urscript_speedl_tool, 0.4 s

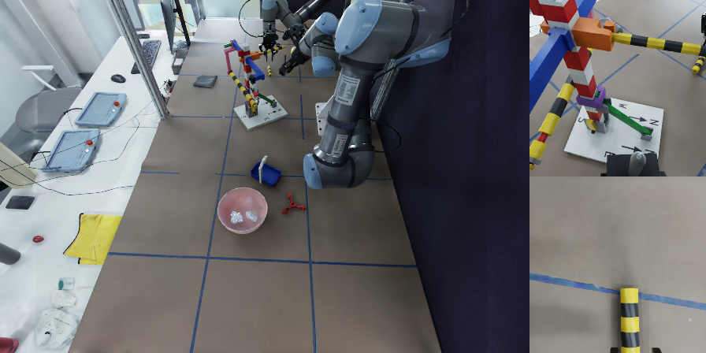R 16 931 1577, 1 98 -21, -99 -2 -12, 32. L 87 679 1057, -39 82 42, 72 -2 70, 43. Camera 1016, -1 82 58, 100 2 0

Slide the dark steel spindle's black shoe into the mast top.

speedl(in_tool([0.000, 0.000, 0.000, 0.00, 0.00, 0.00]), a=5) # right
rq_move(162) # right
speedl(in_tool([0.049, -0.028, 0.001, -0.06, -0.01, 0.09]), a=5) # left
rq_move(246) # left
